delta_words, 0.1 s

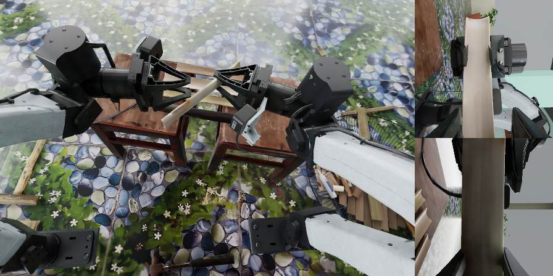R 46 338 272, -94 2 33, -1 -100 2, 28. L -27 331 249, 100 1 -1, 1 -100 -1, 40. Camera 714, 5 92 39, 100 -6 0

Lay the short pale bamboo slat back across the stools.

R right 11 near 16 tipnear 10 cw 6 tipright 2 close 11 L left 12 down 2 away 13 tipaway 9 cw 2 tipleft 4 close 7
